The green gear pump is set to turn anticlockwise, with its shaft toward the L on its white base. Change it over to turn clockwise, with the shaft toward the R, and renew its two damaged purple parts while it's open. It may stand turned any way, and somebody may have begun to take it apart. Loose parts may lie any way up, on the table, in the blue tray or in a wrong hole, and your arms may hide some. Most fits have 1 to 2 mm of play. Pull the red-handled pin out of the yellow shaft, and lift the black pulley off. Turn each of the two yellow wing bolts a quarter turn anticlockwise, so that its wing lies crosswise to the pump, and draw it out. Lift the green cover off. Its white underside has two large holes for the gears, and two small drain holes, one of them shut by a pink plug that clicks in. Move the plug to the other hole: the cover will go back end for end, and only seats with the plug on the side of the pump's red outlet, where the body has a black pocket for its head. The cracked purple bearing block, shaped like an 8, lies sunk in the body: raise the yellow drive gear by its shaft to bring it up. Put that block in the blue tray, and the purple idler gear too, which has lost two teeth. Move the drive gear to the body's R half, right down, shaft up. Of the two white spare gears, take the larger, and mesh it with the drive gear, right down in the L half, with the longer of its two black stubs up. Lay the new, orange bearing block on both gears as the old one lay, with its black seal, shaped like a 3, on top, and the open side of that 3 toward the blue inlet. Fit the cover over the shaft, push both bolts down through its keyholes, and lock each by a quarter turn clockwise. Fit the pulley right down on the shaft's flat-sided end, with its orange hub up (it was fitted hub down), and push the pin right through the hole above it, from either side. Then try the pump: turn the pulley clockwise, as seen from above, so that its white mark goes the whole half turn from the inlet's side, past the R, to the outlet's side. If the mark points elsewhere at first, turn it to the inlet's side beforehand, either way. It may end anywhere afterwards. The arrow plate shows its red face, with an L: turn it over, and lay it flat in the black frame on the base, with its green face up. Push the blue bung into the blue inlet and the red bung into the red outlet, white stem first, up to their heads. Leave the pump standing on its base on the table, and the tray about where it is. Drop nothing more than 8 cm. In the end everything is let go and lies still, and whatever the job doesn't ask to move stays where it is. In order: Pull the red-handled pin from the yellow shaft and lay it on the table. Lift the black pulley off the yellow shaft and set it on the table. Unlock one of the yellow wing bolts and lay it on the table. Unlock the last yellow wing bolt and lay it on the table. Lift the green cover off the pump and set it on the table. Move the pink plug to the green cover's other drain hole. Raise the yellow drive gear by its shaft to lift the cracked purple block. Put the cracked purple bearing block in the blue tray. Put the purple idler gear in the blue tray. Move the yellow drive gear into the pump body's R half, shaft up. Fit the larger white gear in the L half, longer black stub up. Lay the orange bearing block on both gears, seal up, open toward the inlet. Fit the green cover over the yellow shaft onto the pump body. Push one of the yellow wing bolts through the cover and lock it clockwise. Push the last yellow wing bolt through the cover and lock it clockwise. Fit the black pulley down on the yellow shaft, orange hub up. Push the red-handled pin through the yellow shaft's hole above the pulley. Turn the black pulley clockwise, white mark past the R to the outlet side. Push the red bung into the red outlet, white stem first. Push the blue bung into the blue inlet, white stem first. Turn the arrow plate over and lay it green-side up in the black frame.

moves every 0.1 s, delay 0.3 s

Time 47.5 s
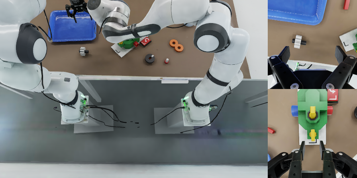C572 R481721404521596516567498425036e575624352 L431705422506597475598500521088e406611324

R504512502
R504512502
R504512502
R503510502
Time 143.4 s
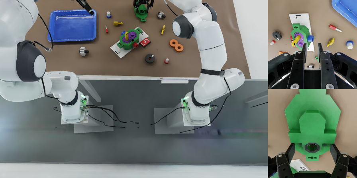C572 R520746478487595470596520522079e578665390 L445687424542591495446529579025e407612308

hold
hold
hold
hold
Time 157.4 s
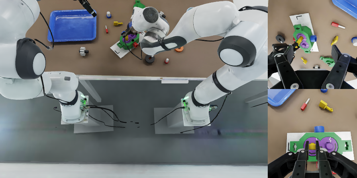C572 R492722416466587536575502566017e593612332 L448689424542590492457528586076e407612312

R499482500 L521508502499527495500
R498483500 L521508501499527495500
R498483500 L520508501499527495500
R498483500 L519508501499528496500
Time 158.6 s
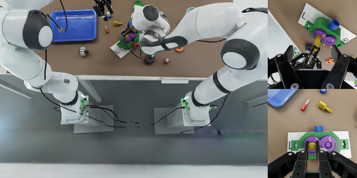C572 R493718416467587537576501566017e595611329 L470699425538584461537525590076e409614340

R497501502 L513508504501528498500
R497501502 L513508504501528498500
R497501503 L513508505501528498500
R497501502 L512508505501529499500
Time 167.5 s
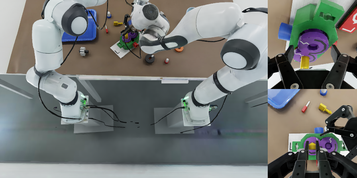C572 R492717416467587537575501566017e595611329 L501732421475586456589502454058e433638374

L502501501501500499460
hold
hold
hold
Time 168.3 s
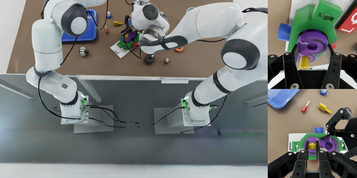C572 R492717416467587537575501566017e595611329 L502732421476587456589502454058e433638374

hold
R500501500
R500503500
R501506500
R501509500
R500510500
R500512500
R500513500
R500512500
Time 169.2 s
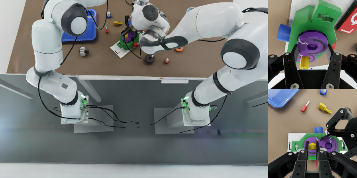C572 R492717416467587537575500566017e594611329 L502732421476587457589502454058e433638374

R500512500
R500509500
R501508500
R501508500499500501514
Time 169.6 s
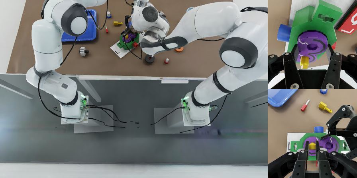C572 R492720416467587537575500566017e594611331 L502733421476587457589502454058e433638374

R501508500499500501513
R501508500499500501513
R501508500499500500507
R501508500
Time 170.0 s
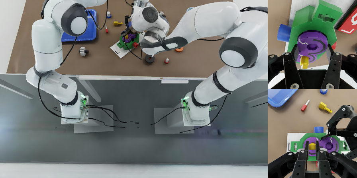C572 R492720416466586538575501566023e594611331 L502733421476587457589502454058e433638374

R501507501
R501507501
R501507501
R501507501
R501506501
R501506501
R501506501
R501505501
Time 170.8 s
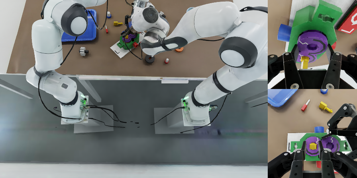C572 R492720416466586537575501566030e594611331 L502732421476587457589502454058e433638374

R500504501
R500504500
R500503500
R500503500
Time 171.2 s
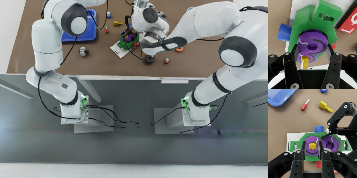C572 R492721416467587537575501566030e593612331 L502732421476587456589502454058e433638374

R500503500
R500503500
R500503500
R500503500
R500503501
R500502500
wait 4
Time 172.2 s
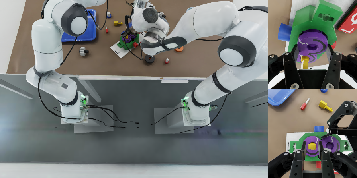C572 R492722416466587537575501566030e593612332 L502732421476587456589502454058e433638374

R502496498
R503492497
R507483493 L500498500
R510475489 L500496500
R520465486 L500492500
R530459481 L500488500
R532463480 L500488500
R540467482498499497500 L500484500
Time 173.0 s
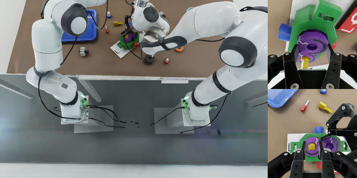C572 R492719417465586537576502565030e594611330 L502732421476587456589502454058e433638374

R546472486497499497500 L500480500
R551475489497499497500 L499476499
R539482489497499498500 L499480499
R539482487497498499500 L499479498
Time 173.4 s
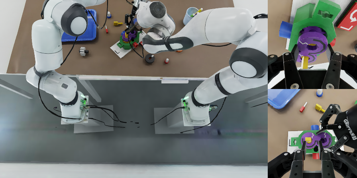C572 R501709415467587538576501565030e602610320 L502729421475586456589502454058e433638374

R540482486496498499500 L499478498
R545480486496498499500 L498475498
R535482486496498500500 L498479498
R536481484496497500500 L498478498
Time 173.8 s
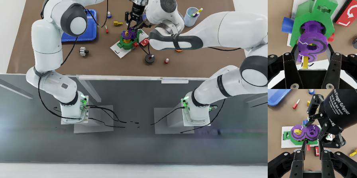C572 R512704416469587538577499564030e609610312 L502724422476586456589501454058e433637373

R537481483496497500500 L499477497
R542479484495496500500 L499475497
R532483484496496501500 L499480498
R534481484496496501500 L491482500501498500490
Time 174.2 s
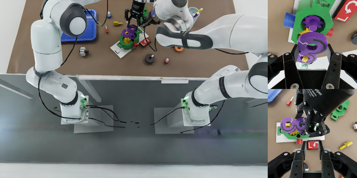C572 R522700417471588537577499563030e615610307 L502719422476586456589501454058e433637373

R535481483496496501500 L484484502501497500490
R540480484495497501500 L477484503501495500490
R539480485496497501500 L465491506501493500490
R536482485496497501500 L456499508501492500490
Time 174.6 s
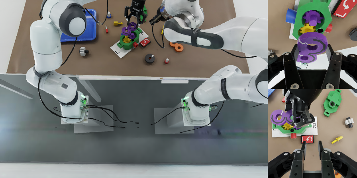C572 R533695417473589536577498563030e621612301 L502714422476586456589501454058e432636372

R532484485496496501500 L449507508500491500490
R523489485497496501500 L460508504501493499490
R517492486497496501500 L460511503501493499490
R513494486498496501500 L459511503502493499490
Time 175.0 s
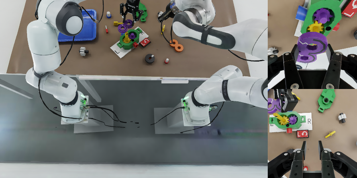C572 R545690417474590534578499563030e626615296 L492713426478586454591502459058e428633371

R512495486497496501500 L455512504502492499490
R510496487498496501500 L463509503502493499490
R508496487498496501500 L461509503503492499490
R506497487498496501500 L460510504503492499490
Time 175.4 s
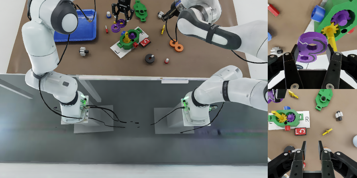C572 R548688417474590534578499563030e628616294 L481716429481586452594501465058e423630370

R505498486498496501500 L455512505503492499490
R505498486498496501500 L463509502502493499490
R505498487498496501500 L462509503502493499490
R505497487498496501500 L461510503502492499490
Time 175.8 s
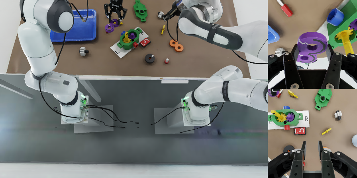C572 R549688417474590534578499563030e628616293 L470720433484586451596501472058e419628369

R505497487498496501500 L457512505503491499490
R505497487498496501500 L465509503503493499490
R505497487498496501500 L463509503502493499490
R505497487498496501500 L462509503502493499490
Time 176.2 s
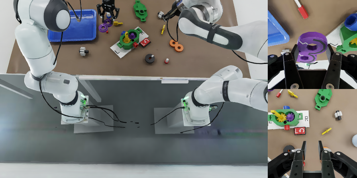C572 R549688417474590534578499563030e628616293 L459723436488586450598502478058e416627369

R504497488498497502500 L458511505502492499490
R501498490498498502500 L466508503503493499490
R499499493 L464509503503492499490
R497501495 L463510504503492499490
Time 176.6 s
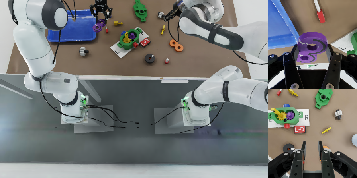C572 R551687415474591532576499565030e629617292 L448727439491586449599502484058e412627369

R496501497 L458511505503491499490
R495501497 L466508503502493498490
R495501498 L465509503502493498490
R495501498 L464511505502493499490
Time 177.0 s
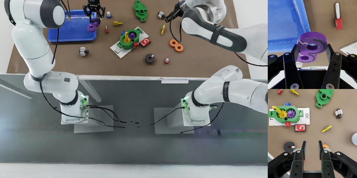C572 R552687414473591532576499565030e631618290 L437730442494586449600502491058e409627370

R495501498 L461513507502492499490
R495501498 L470511505502493499490
R495501498 L474517505502494499490
R496501498 L480522505502495499490
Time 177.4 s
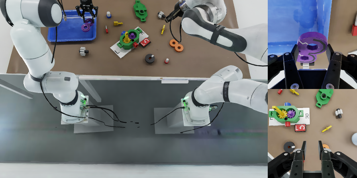C572 R552687414473591532576499565030e631618290 L428732444497586449600501497058e406627370

R497501499 L484524504501496499490
R497501499 L489526503501497499490
R497501499 L493525502
R497501499 L497523501
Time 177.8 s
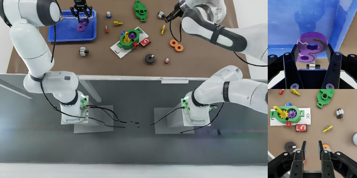C572 R551687413472591531576501565030e631618290 L419735446500586450600501502058e404628371

R497501499 L498518500
R497501500 L498515500
R498500500 L498514500
L498512500
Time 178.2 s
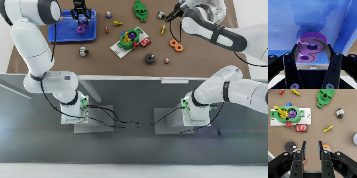C572 R551687413472591531576501565030e631618290 L418741447501586449600501504058e403630374

L497512500
L497513500
L497512500
L497512500
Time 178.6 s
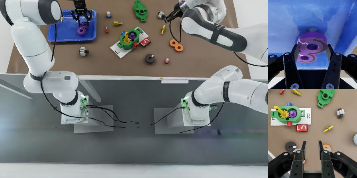C572 R551687413472591531576501565030e631618290 L418744447501586449600501504058e403630375

L497510499
L497508499
L497506500
L497505500
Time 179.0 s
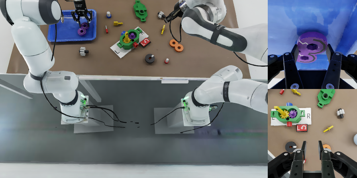C572 R551687413472591531576501565030e631618290 L418745447502586449600500504058e403631375

L497505500
L497505500
L497505500
L497505500
L497505499
L498503499
L499501499
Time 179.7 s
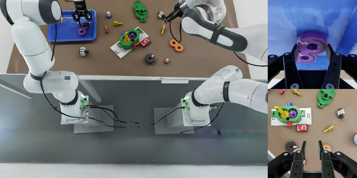C572 R551687413472591531576501565030e631618291 L418746447502587450600500504058e403631375

L499501498
L499501498
L499501498
L499501499
L499501498
L499501498
L499501498
L499501498
L499501498
L499501498
L499501498
L499501498
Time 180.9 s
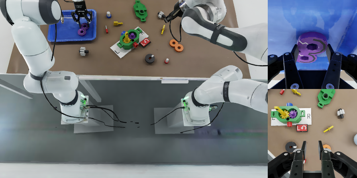C572 R550687413472591531576501565030e631618291 L418747447502587450600500504058e403631375

L499501498500500500531
L499501498500500500531
L499501498499500500531
L499500499499500500522
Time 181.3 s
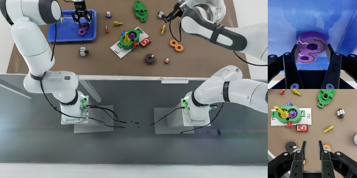C572 R550687413472591531576501565030e631617291 L418747447502587451600500505058e403631375

L501496501500500500509
L503494503
L504494503
L503493503
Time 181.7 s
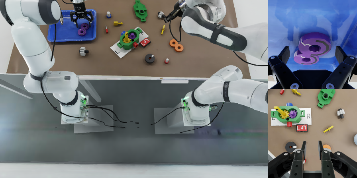C572 R550687413472591531576501565030e631617291 L416749446502587451600501505089e403631375

L503493503
L503493503
L503493503
L503493503
L503493503
L503493503
L503495502
L503496500
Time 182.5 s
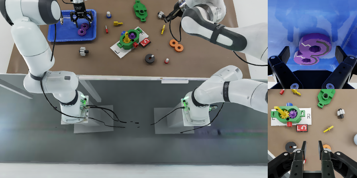C572 R550687413472591531576501565030e631617291 L416748446502587451600500505089e403630375

L503498498
L502499498
L502499498
L502499498
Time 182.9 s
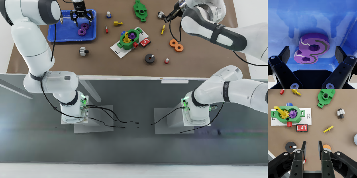C572 R550687413472591531576501565030e631617291 L417747447502588452600500505089e403630375

L502499498
L501499498
L501500498
hold
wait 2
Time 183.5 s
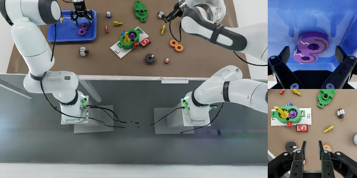C572 R550687413472591531576501565030e631617291 L417747447502587451600500505089e403630375

L501497502
L500493504
L500484510
L499477514
L508469516
L517464516501499500500
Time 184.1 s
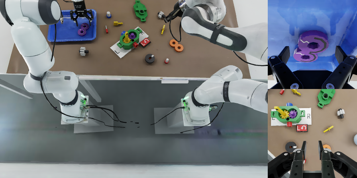C572 R550687413472591531576501565030e631617291 L417745447502587451600500505089e403630375

L530471508502499500500
L539481499504498501500
L544489490504498502500
L533495489503497503500
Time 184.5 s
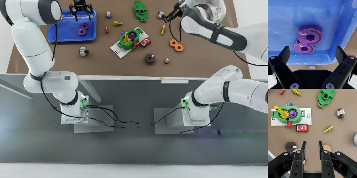C572 R550687413472591531576501565030e631617291 L421735452503587451600498504089e404630374

L532498487504497503500
L532498487505496503500
L537498485505496502500
L528499488505497502500
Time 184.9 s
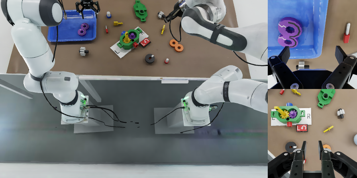C572 R550687413472591531576501565030e631617291 L432731450503588453600498503089e407628372

L530498487505497502460
L532497487506496502460
L538496486506496502460
L529498488505496502465
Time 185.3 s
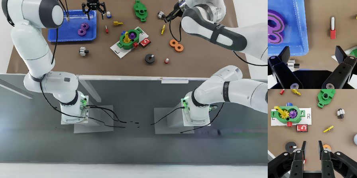C572 R550687413472591531576501565030e631617291 L444730446503590456600499504087e409626368

L531498488505496502481
L533498488505496502488
L538497487506496502500
L529498490505496502500
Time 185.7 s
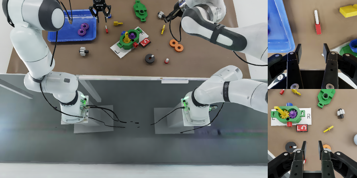C572 R550687413472591531576501565030e631617291 L455727442503591459600499505035e412624365

L531497489506496502500
L533497489506496502500
L538496487506496501500
L530498489505497501500
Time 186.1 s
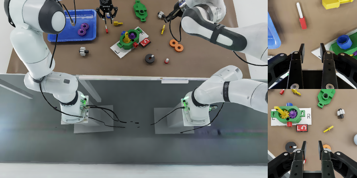C572 R550687413472591531576501565030e631617291 L466726439503592462600499506034e414623362

L531498489505497501500
L533497489505496501500
L538496488506495501500
L530497491505496501500
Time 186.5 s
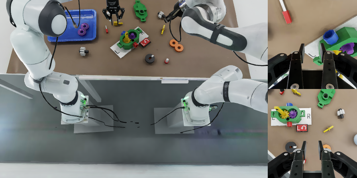C572 R550687413472591531576501565030e631617291 L476724435503594465600499506034e417622360

L532496491505496501500
L532496492505496501500
L533496493506496501500
L530496494505497501500
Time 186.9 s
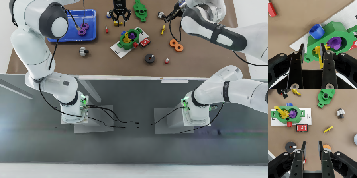C572 R550687413472591531576501565030e631617291 L487722431503595468600500507034e419622358

L526500496505497501500
L520503498505497501500
L516506500504497502500
L513508501504497502500
